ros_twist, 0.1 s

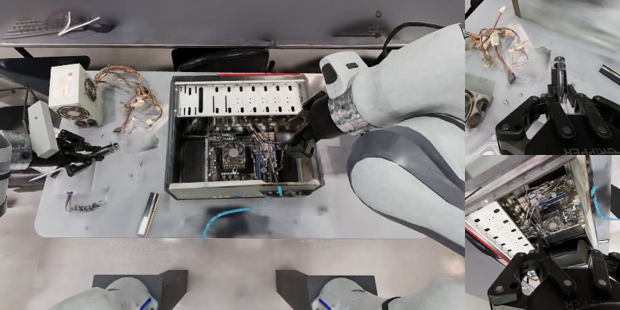R 396 -112 293, 15 34 -93, -92 39 0, 61. L 409 406 114, 26 -54 -80, -90 -44 1, 28. Camera 169 20 797, 33 -1 -94, 1 -100 1

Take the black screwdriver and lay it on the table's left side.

right_twist: {linear: {x: 0.000, y: 0.000, z: 0.000}, angular: {x: 0.00, y: 0.00, z: 0.00}}
right_gripper: {position: 0.060}
left_twist: {linear: {x: 0.000, y: 0.032, z: -0.106}, angular: {x: -0.02, y: 0.01, z: 0.03}}
left_gripper: {position: 0.000}
